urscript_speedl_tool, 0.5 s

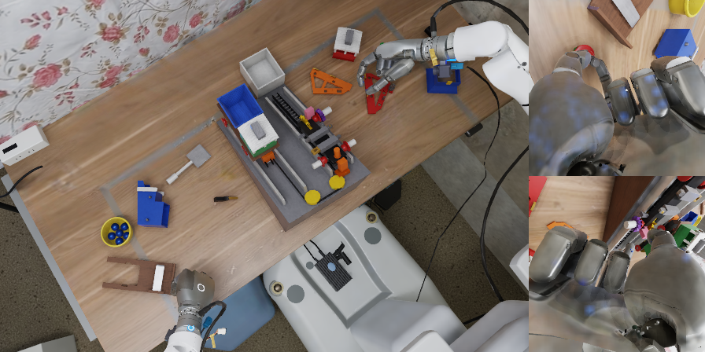R 254 974 470, -45 65 -61, 31 -53 -79, 25, tips -61 -143 236, -57 -176 236, -29 -143 139, -8 -143 134, 11 -149 126. L -187 1159 -17, -50 87 2, 4 0 100, 9, tips -59 158 216, -59 176 219, -33 153 124, -12 156 120, 8 161 112. Camera 1205, 0 97 24, 100 0 0

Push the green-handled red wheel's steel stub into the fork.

speedl(in_tool([0.000, 0.000, 0.000, 0.00, 0.00, 0.00]), a=5) # right
rq_move(181) # right
set_thumb([0.000, 0.000, 0.000]) # right
set_index([0.000, 0.000, 0.000]) # right
set_middle([0.000, 0.000, 0.000]) # right
set_ring([0.000, 0.000, 0.000]) # right
set_little([0.000, 0.000, 0.000]) # right
speedl(in_tool([0.018, 0.000, -0.031, 0.00, 0.00, 0.00]), a=5) # left
rq_move(255) # left
set_thumb([0.000, 0.000, 0.000]) # left
set_index([0.000, 0.000, 0.000]) # left
set_middle([0.000, 0.000, 0.000]) # left
set_ring([0.000, 0.000, 0.000]) # left
set_little([0.000, 0.000, 0.000]) # left
